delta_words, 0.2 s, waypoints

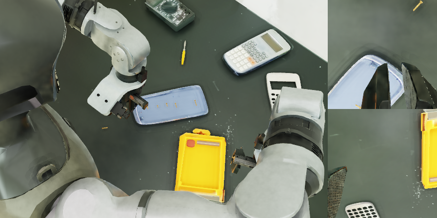R 168 585 190, 0 100 -2, -96 0 29, 81. L -79 647 360, -10 99 -12, -78 0 63, 11. Camera 695, 0 88 48, 100 0 0

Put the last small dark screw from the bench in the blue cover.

R right 0 tipaway 0 open 1 L left 12 down 2 near 6 tipaway 2 cw 12 tipright 1 open 1
